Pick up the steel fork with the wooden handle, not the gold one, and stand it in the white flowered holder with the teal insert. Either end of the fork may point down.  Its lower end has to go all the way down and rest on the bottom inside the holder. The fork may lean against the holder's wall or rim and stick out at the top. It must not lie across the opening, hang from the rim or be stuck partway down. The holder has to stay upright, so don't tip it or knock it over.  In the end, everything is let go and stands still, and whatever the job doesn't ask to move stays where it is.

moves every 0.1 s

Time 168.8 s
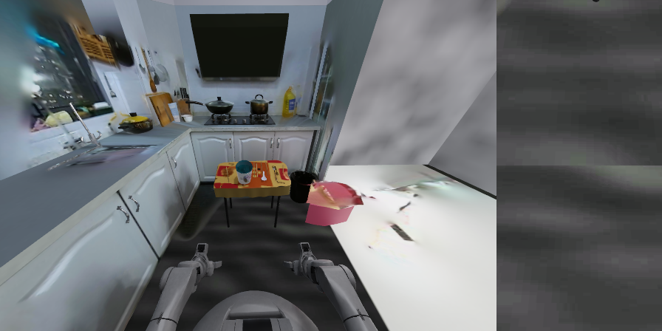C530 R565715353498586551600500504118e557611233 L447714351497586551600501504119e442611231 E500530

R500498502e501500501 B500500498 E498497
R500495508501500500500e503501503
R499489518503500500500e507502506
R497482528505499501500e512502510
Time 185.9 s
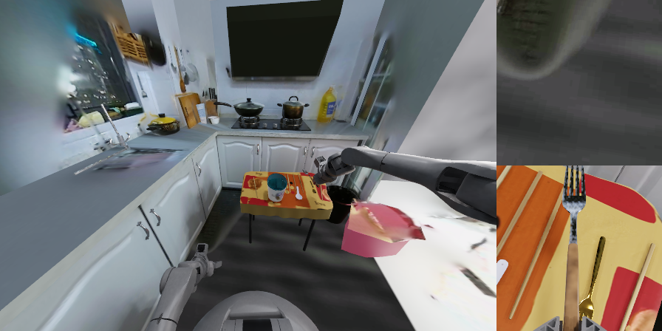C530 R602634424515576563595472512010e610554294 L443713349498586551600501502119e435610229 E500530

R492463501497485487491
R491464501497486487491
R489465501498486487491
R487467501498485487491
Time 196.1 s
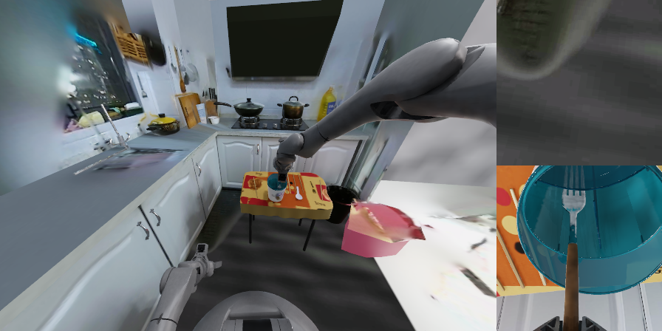C530 R547615427518570569403500525010e578507314 L443713349498586551600501502119e435610229 E500530

R500505499
R500505499
R500505499
R499505500
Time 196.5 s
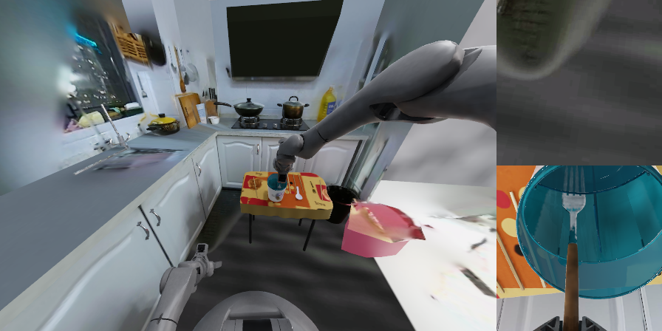C530 R547617427518570569403500525010e578508314 L443713349498586551600501502119e435610229 E500530

R499505500
R500505499
R500505499
R500504499
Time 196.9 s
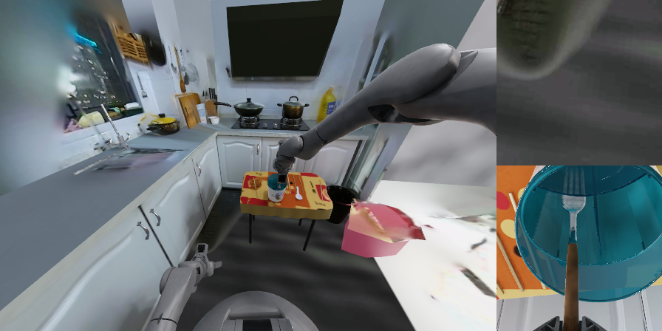C530 R547618427518570569403500525010e578509314 L443713349498586551600501502119e435610229 E500530

R499504499
R499503499
R500502500
hold
hold
R500502499
R500502499
R500502499
R500502499
R500502499
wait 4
R500501499500500499540
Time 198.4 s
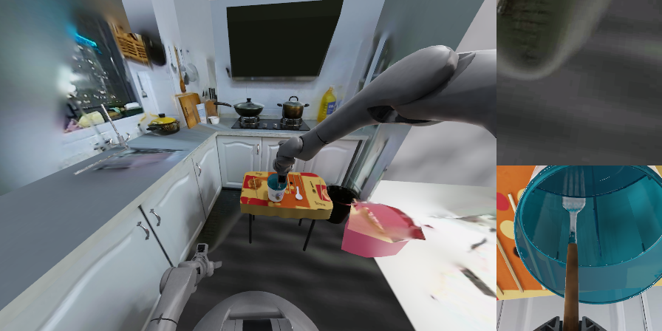C530 R547618427518570569403500525014e578509314 L443713349498586551600501502119e435610229 E500530

R500501499500500499540
R500501499500500500540
R500500500500500500517
R500499500500500500508
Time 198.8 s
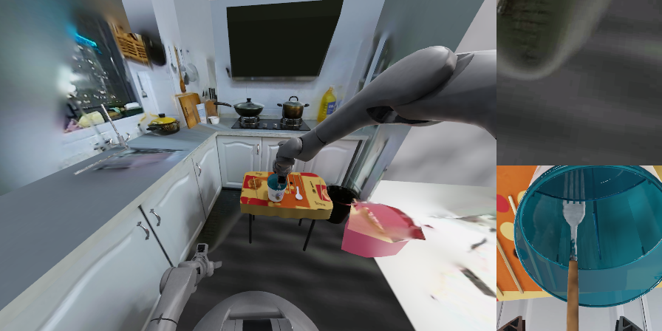C530 R547618427518570569403501525057e578509314 L443713349498586551600501502119e435610229 E500530

hold
hold
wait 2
R500493499
R499487497
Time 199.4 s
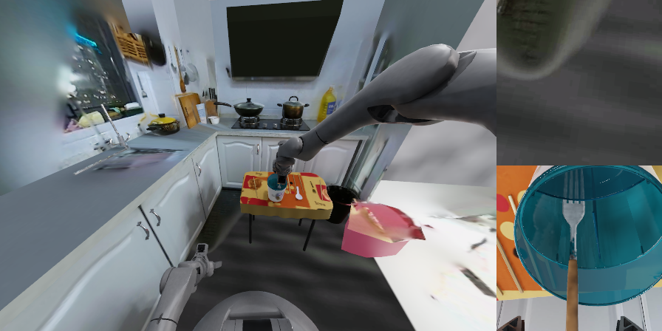C530 R547617426518570569403501525057e578507314 L443713349498586551600501502119e435610229 E500530

R498470490
R496457484
R493446480
R491443479
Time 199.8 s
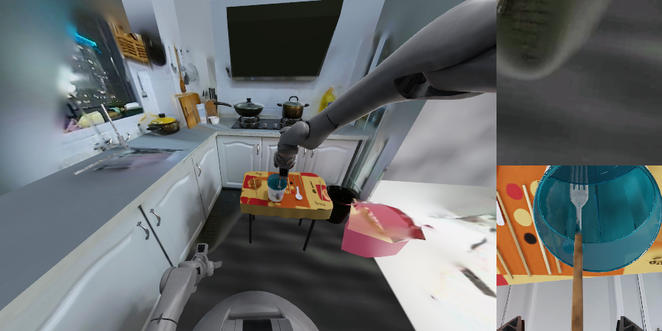C530 R546602419519570569403502525057e581497309 L443713349498586551600501502119e435610229 E500530

R493462488
R496483497
R498497499
R498499498
